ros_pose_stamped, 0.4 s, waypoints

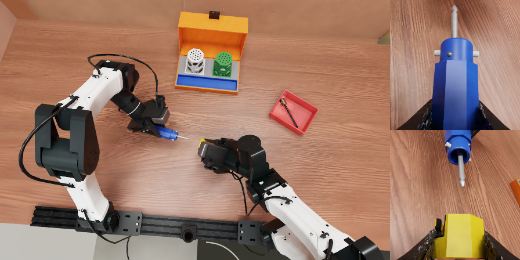R 244 -35 95, 46 72 -52, 87 -23 44, 37. L 285 115 93, -36 -63 -69, -93 24 26, 32. Camera 56 -8 814, 32 2 -95, 7 -100 1
right_pose: {position: {x: 0.2443, y: -0.0346, z: 0.0950}, orientation: {x: -0.623, y: -0.609, z: -0.478, w: 0.115}}
right_gripper: {position: 0.0368}
left_pose: {position: {x: 0.2848, y: 0.1150, z: 0.0927}, orientation: {x: 0.603, y: -0.696, z: 0.131, w: 0.369}}
left_gripper: {position: 0.0320}

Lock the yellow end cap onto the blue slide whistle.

right_pose: {position: {x: 0.2540, y: -0.0114, z: 0.0947}, orientation: {x: -0.609, y: -0.629, z: -0.475, w: 0.094}}
right_gripper: {position: 0.0330}
left_pose: {position: {x: 0.2850, y: 0.1150, z: 0.0929}, orientation: {x: 0.603, y: -0.695, z: 0.131, w: 0.368}}
left_gripper: {position: 0.0000}
